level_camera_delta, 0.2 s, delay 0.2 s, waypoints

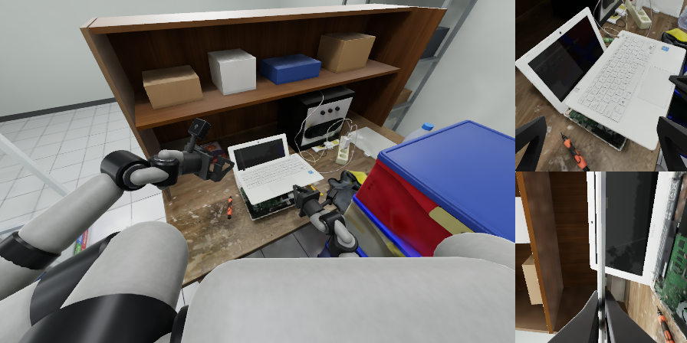R 138 522 423, -38 12 92, 5 99 -10, 4. L -113 365 404, 57 50 65, 79 -10 -61, 88. Base. Camera 699, 0 72 70, 100 0 0

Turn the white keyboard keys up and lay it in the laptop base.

R500525500493500497496 L501500500501500500501 B500500501
